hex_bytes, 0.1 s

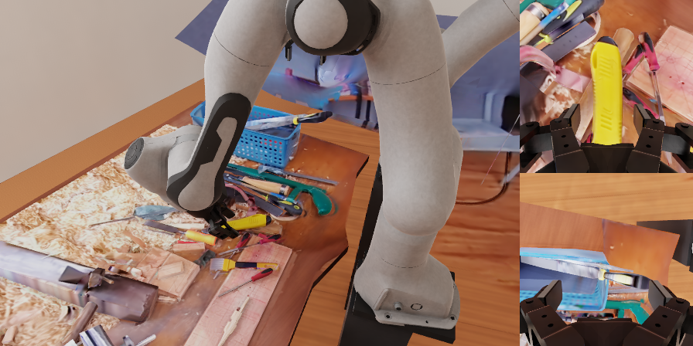R 126 509 1083, 2 100 -1, 94 -2 -33, 85. L -72 766 707, 53 82 19, 21 9 -97, 54. Camera 808, 0 65 76, 100 0 0

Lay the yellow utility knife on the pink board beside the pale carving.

8008008008008008000038067FC801800800800688
